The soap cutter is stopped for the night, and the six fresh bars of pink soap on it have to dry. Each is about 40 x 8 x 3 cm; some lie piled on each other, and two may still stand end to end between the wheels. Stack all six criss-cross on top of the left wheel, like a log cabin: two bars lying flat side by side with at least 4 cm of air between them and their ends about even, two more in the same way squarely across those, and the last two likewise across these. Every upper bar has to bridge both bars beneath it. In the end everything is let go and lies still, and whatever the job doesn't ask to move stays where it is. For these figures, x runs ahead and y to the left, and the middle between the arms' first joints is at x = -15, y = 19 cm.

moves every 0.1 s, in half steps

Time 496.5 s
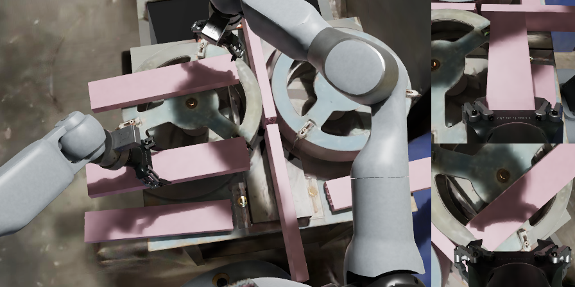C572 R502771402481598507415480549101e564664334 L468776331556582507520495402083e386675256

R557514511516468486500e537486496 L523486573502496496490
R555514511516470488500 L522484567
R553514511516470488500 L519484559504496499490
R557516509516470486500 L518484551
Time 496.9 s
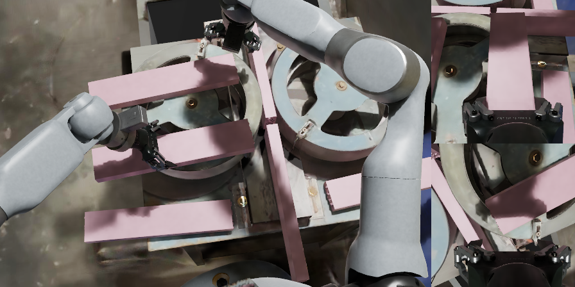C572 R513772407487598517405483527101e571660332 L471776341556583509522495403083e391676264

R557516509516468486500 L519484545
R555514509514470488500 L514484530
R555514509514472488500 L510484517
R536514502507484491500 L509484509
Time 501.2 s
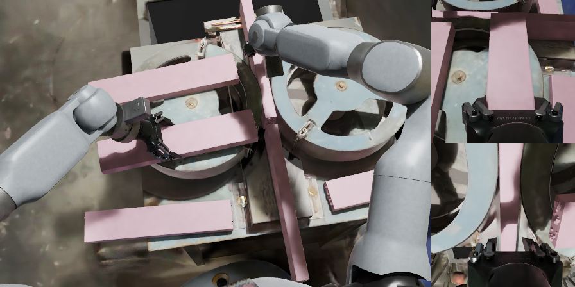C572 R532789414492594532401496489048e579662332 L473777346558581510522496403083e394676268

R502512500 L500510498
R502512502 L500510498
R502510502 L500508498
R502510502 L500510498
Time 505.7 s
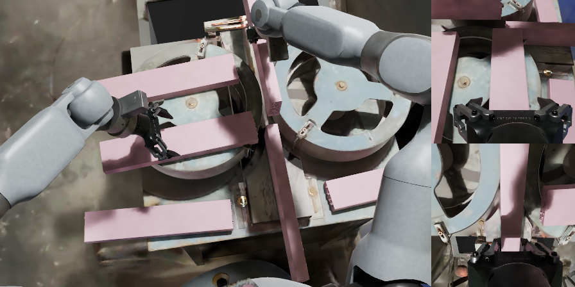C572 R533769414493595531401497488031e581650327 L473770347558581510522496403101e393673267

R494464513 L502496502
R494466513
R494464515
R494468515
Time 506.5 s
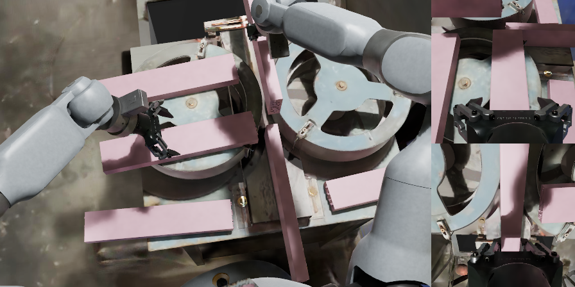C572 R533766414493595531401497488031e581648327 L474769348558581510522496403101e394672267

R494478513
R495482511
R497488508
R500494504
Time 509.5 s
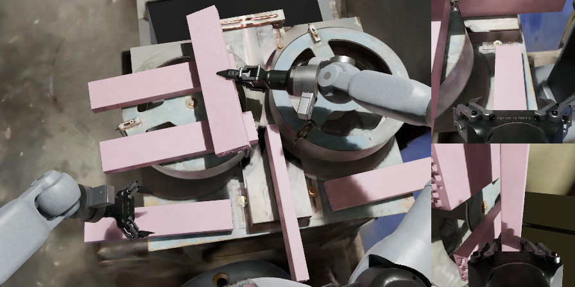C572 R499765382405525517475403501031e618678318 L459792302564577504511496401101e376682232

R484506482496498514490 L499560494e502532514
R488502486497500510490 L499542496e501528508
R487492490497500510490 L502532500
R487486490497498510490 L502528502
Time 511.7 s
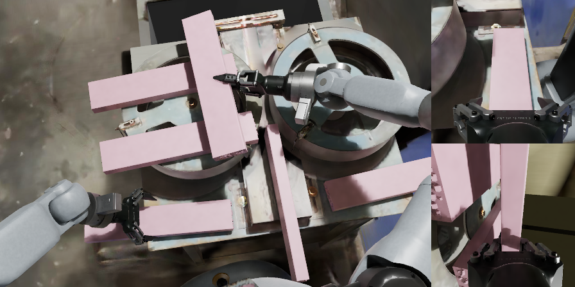C572 R497766380403519516481402503031e616680320 L459808301564577504511496401101e378690238

R502512498 L500512498
R504516499 L502512498
R502518498 L502514500
R502516498 L500512498
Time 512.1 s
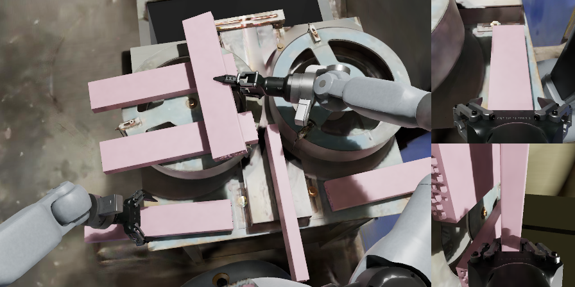C572 R497768380403519516481402503031e615681320 L459810301564577504511496401101e378691239

R502518498 L500512500
R502516498 L500514500
R502516498500502498490e489494507 L500512498
R502516498e487492508 L500512498
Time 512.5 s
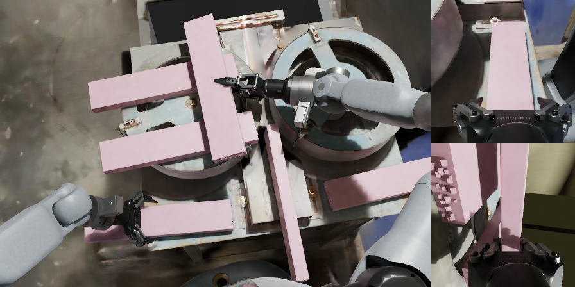C572 R497770380403520517480402503031e614681321 L459813301564577504511496401101e379692240

R502514498 L502514500
R502510498 L502514500
R504514500 L500506500
R502520498
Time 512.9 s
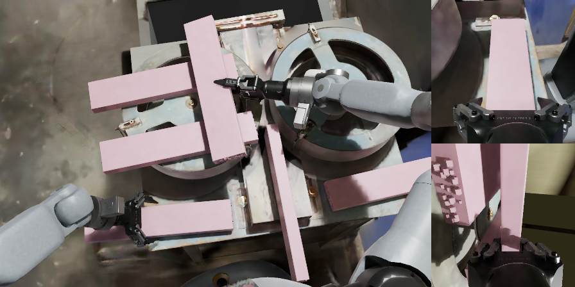C572 R497772380403520517481402503031e613681322 L459815301564577504511496401101e379693241

R502520498
R502518498
R502518500e485498510
R502520498e483496510
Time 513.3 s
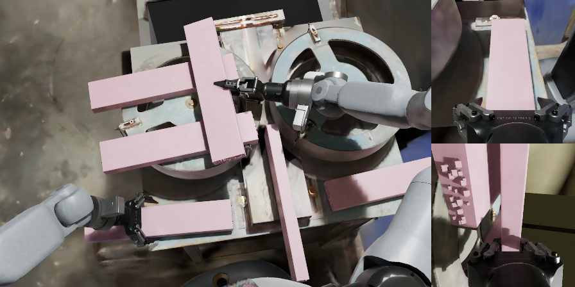C572 R497773380403518517482402503031e611682323 L459815301564577504511496401101e379693241

R500500500500500500490
R500500500
hold
hold
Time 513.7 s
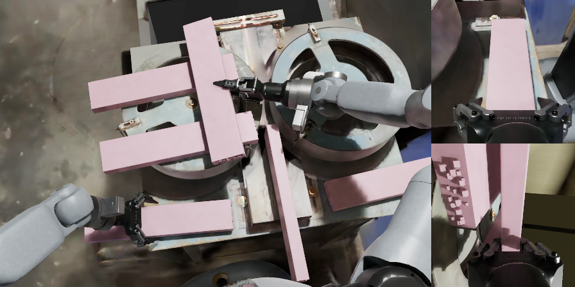C572 R497773380403518517482402503031e610681324 L459815301564577504511496401101e379693241

hold
R500504500500500500540 L500500500500500500460
R500502500500500500540 L500500500500500500460
R500504500500500500540 L500500500500500500460
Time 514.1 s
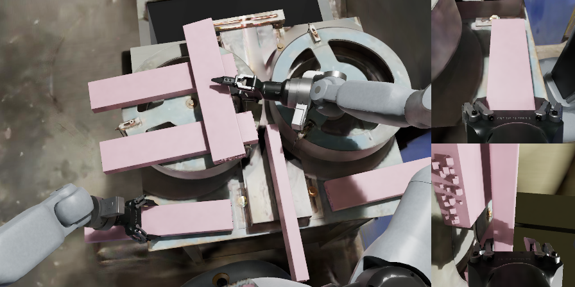C572 R496771380403517517484401502062e610681324 L459815301564577504511496401083e379693241

R504514497499500496525 L500500500500500500460
R506514497499500496511 L500500500500500500460
R506510497 L500500500500500500460
R506512497
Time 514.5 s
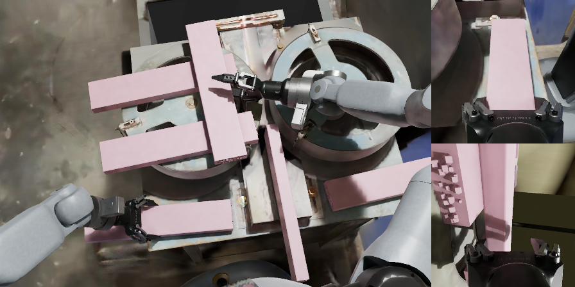C572 R496772381403517517483401502079e610681324 L459815301564577504511496401083e379693241

R505512495
R502508496
R512504499
R522500503
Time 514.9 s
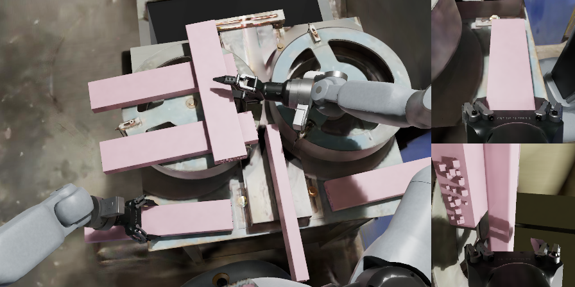C572 R498773380403518517482402503079e611681323 L459815301564577504511496401083e379693240

R531496508 L500478500
R533490510 L498456502
R537486513 L503430506
R541482513 L511416511
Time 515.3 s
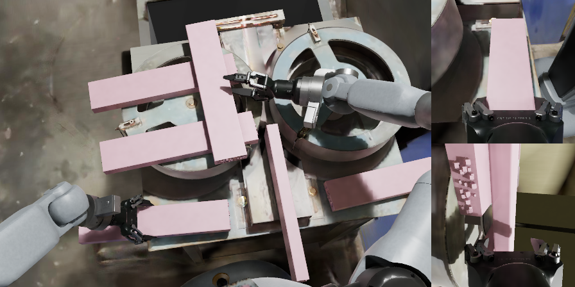C572 R504772381403519517482402503079e614680321 L457807300563578503511494401083e378689237

R535476510 L511410511
R529472508e513478490 L509412511
R520472504e509478491 L509420511e492488465
R516474498500498498500 L511420511e492492465
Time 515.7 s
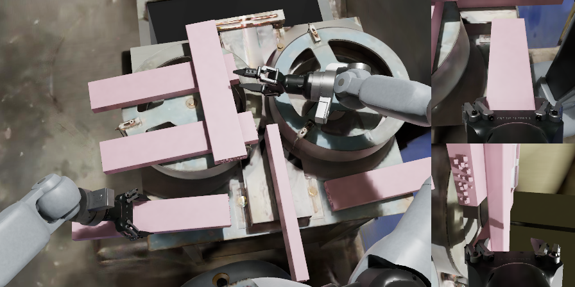C572 R510767382403519517481402503079e617676319 L457793300563578503511494401083e376685230

R515474490499496494500 L509418509
R513474490497498494500 L509420509
R510474483497496492500 L507418511
R511478473496494487500 L507416509
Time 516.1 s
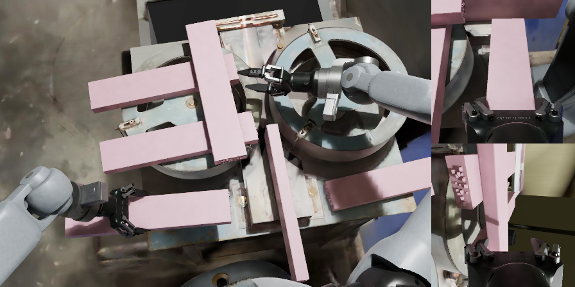C572 R513764379404526513475403505079e621671315 L457779301563578503511494401083e375682225

R509478473498496488500 L507418511
R510484465496494485500 L506418513
R514496453492492481500 L502416512502498498490
R511494463494492483500 L504428513e498500482
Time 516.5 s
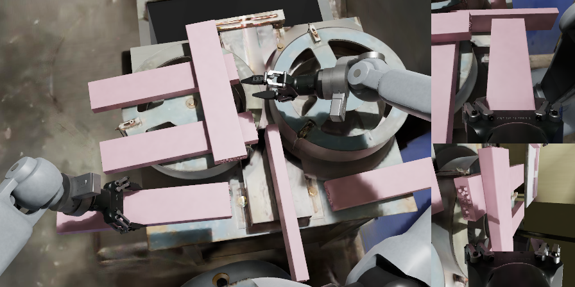C572 R517763371408538508462408507079e625665310 L456765302563578503512494401083e375679222

R514498455493490479500 L503434521504494497490e498504486
R519504442491488473500 L503436525502488496490
R520500436490488470500e490438481 L500444536502482498490
R520502434490488469500e477430487 L501456544504480499490
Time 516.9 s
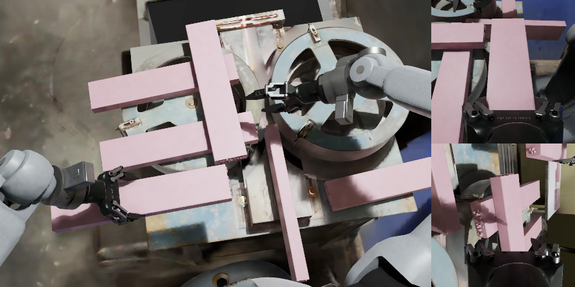C572 R522765360417556498444418510079e625656306 L455756307562578510522494403083e375679220

R520504434490486467500 L500478552502472500490
R521504432488486466500 L499488558502468498490
R522506434490486467500 L499496560502466498490
R522506434490486467500 L501502557500464498490
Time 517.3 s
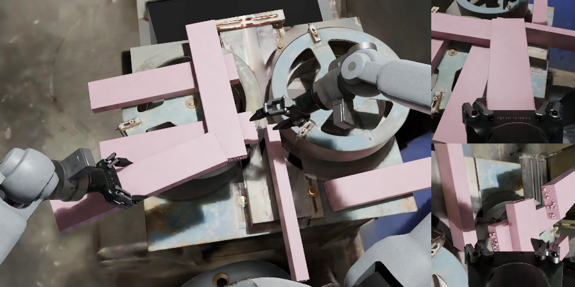C572 R529766346434574486425435510079e617643305 L453756317558578524545494411083e375679221

R523508432488486466500e431430504 L501502561502464500490
R523508432488484466500e421430506 L503500559502464500490
R526510433488486466500 L503498559502464498490e506460529
R526508435488486466500 L499500558500464500490
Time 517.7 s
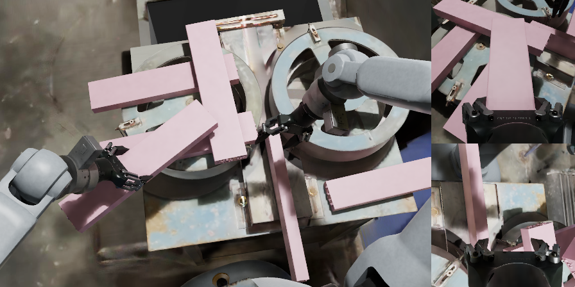C572 R535768333455585473411455507079e602630306 L452759327549579538568493427083e375676226

R526508433490486467500 L494500562502462502490
R526508435490486467500 L494500564502462500490
R526510433488486466500 L496500562502462500490
R526510435488486466500 L498500562502462500490e516478550
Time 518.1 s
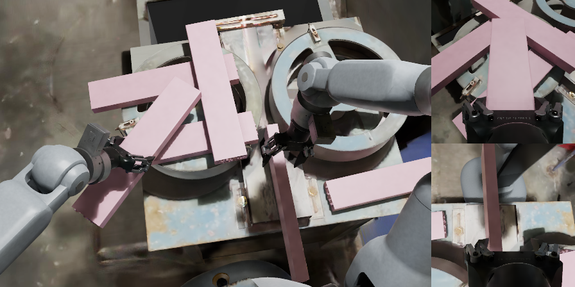C572 R541769320479591463403478502079e586623307 L451762337535580549586493449083e378673234

R524514436490486469500e438492510 L500496566504462500490e519472555
R522518440491488473500e460506515 L495496570504462500490
R514526449492492481500 L491498569504460500490
R513532457492492483500 L493498570504460500490
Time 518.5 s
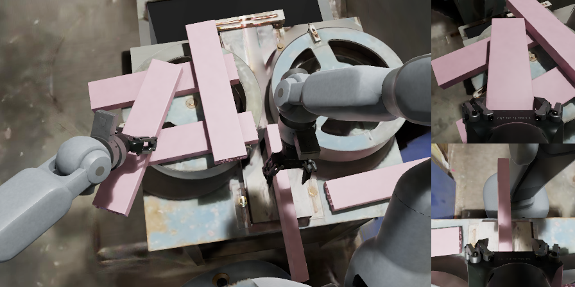C572 R546773309498590457400495495079e576623310 L449765347519581556597494476083e382670246

R510534469494494487500e494534533 L497494570504462500490e536480567
R507536477497496492500e516542534 L497492572504464500490e540480569
R498534486 L489492569504466502490
R499530492 L488494565506468503490
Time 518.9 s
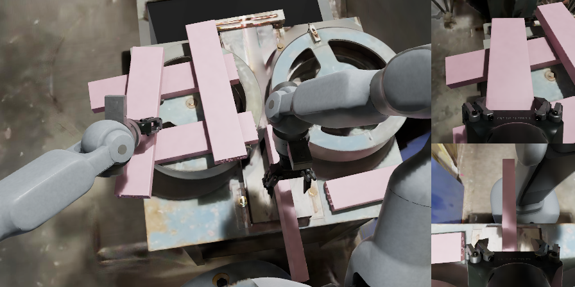C572 R548779305504589455400501493079e576629316 L448767357503581558600496501083e389668259

R498522498e520530521 L496490550506478501490
R496510500e527522513 L501488542504482499490
R494502499 L497488540504484499490
L497486540504486499490
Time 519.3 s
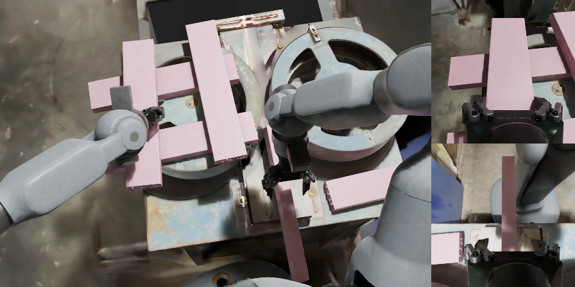C572 R548781305504589455400500493079e579633318 L448769362496581558599496513083e393669265

L498484534504488499490
Re518512504 L498484532506490501490
Re522514505 L498486530506490501490
L501486528504490499490
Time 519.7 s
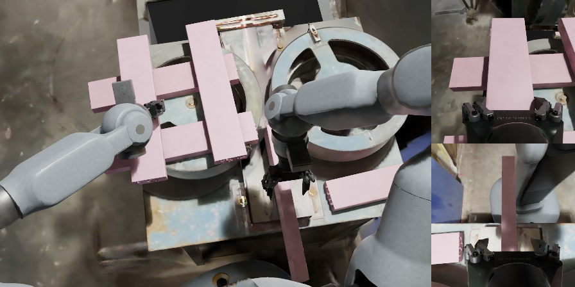C572 R548781305503589455400500493079e581634318 L448769365491581558598497520083e396670269

L500486530504490499490
L499482528504494499490
Re518512504 L500482520
Re518512504 L500482516e498508500
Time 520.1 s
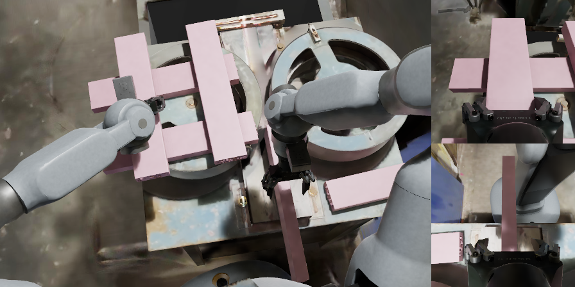C572 R548781305504589455400500493079e582634318 L448769367490582557597496523083e397670270

L502482514e498508500
L500482514
L498482514
L498484514
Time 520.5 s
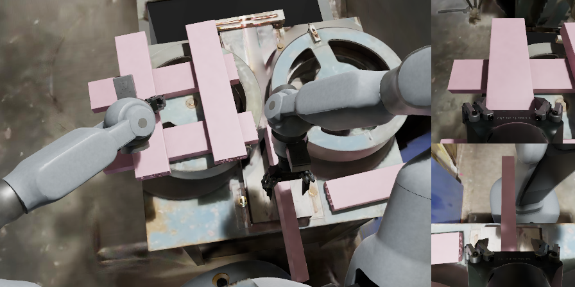C572 R547781305503589455400500493079e583635318 L448769368490581558597496523083e396671270

L499488510
L500494504
hold
hold
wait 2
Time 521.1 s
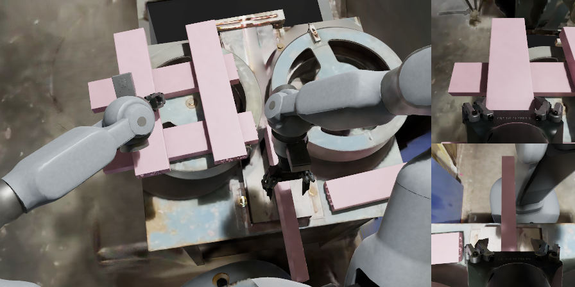C572 R548781305503589455400500493079e583635319 L448767369490580558597496523083e396671270

R502506500500500498482 L500504500
R502512500500500498482 L500508500
R502512500500500500487 L500512498
R502512500e515520510 L500516496
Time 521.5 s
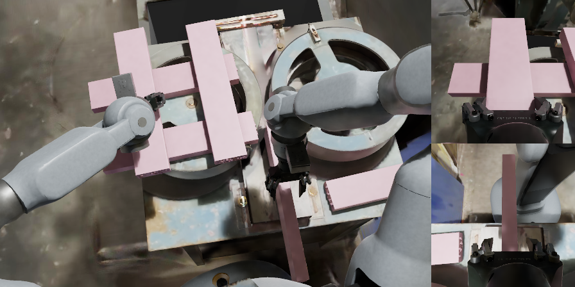C572 R548783305504589455400501493062e583637320 L448768369490580559597495523083e396671270

R500514500e517524510 L500518496
R500512500 L500516498
R500512500 L500516498500500502490
R502514502 L500516498
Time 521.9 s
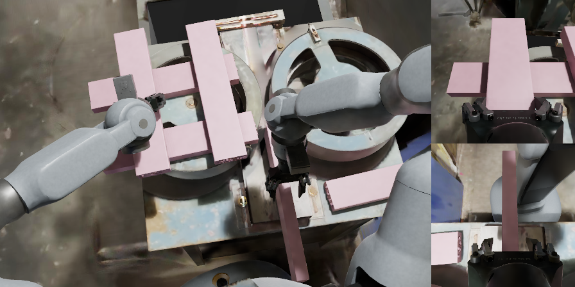C572 R548786305504589455400501493062e585640321 L448769369489580560597496523083e397672270

R500512500 L501518494
R500512500e511520509 L501520494
R500514500e513524510 L502518496
R500514500 L502516496
